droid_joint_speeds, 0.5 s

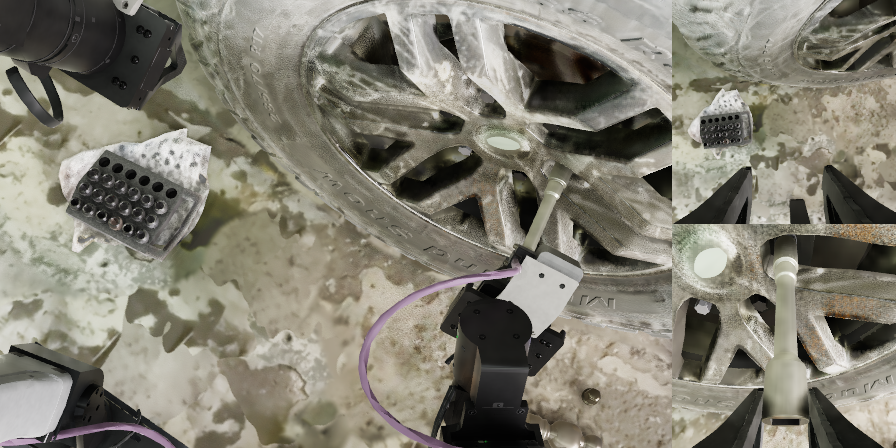R joints 34 98 26 43 22 19, 360 -67 395, 88 14 -45, 10 -99 -11, 21. L joints 12 74 91 -79 6 11, 275 269 632, 48 -1 -88, -2 -100 0, 35. Camera 68 -33 1138, 30 19 -93, 54 -84 0

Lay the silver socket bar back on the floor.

[0.17, -0.07, -0.29, 0.17, -0.11, -0.13, 1.00, 0.00, 0.00, 0.00, 0.00, 0.00, 0.00, 0.60]
